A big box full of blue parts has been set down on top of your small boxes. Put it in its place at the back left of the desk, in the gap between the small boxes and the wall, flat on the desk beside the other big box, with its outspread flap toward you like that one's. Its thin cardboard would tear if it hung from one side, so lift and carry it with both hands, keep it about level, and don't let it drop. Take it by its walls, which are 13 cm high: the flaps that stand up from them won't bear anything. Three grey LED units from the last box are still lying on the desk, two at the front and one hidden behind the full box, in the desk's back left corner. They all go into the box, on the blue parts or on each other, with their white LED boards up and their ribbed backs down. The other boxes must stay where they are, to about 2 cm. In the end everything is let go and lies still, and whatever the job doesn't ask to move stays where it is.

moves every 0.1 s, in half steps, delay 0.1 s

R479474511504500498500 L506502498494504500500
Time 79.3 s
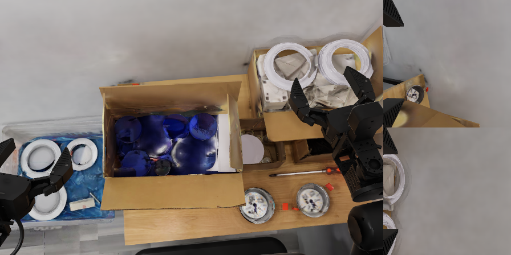C573 R567689341479528594597497522108e588718219 L424691301515556581599499483108e400684177

R459448522510500497500 L512504495488508499500
R436422530516498495492 L511498521484506495494
R426418531516496493492e497488586 L513492547479502489494
R413418527518494493489e501482588 L518492571479500485492
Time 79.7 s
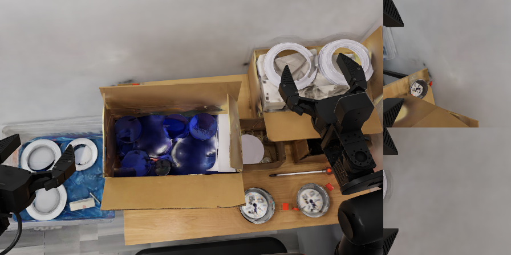C573 R558679346481522596597493521105e586717229 L427690304520563575598494479106e394675184

R417422527517496489492 L519494583477496485494
R409428521517492487491 L523500587477496485494
R407428520517492487493 L523504587479498487500
R403434516517492485490 L527516583479500491495
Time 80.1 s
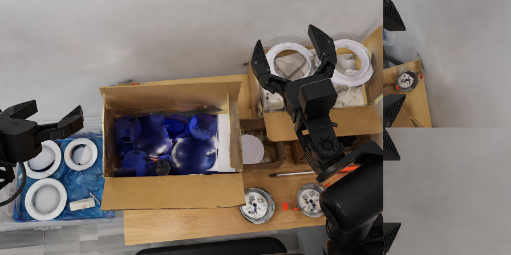C573 R541664351479512597596483523094e584713246 L433688321527571565596480482098e384655205

R399438512519492483493e501458578 L531522582480502495500
R396444508519490479489e507452578 L538538570480510501500
R398450506519490475492 L542550562482514505500
R394454502520488473488 L545564545485518511500
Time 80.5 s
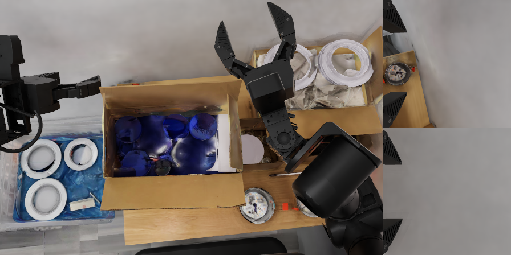C573 R521652353474503597591468525083e583705261 L441692337532578554595475480094e387637227

R394462498520488471492 L546572533487524513500
R404470498520490469489 L545574519489526515500
R410474495518488467492e502430564 L541574512493524516500
R422482497518490465489e506426560 L542576503495526514500
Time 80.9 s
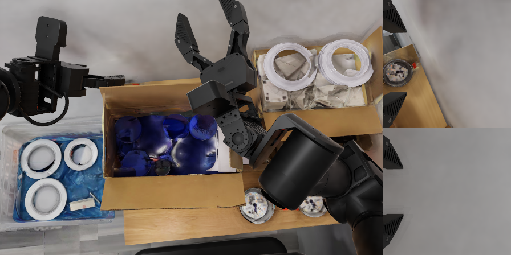C573 R500646353466496594580446527071e581694274 L451706343532585542592483465094e395630244

R434482498518492465492 L542580499493526514500
R442492495516492465494 L538578496495524514500
R448494497516492465500 L536576494497524514500
R456500499516494465500 L530570492497520512500
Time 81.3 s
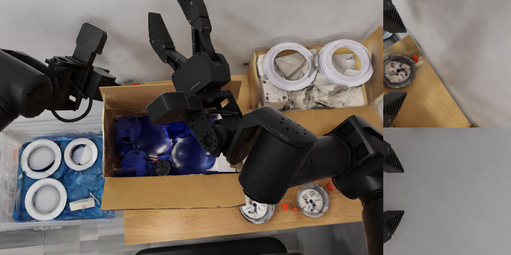C573 R486643352459495591562426524062e582679284 L459721344529590534585491448094e402631255

R462500498516494465500 L526560492497516510500
R468504500516494465500 L518548493498512508500
R474504502516496465500 L514540493498508506500
R478506501514496463500 L508522496
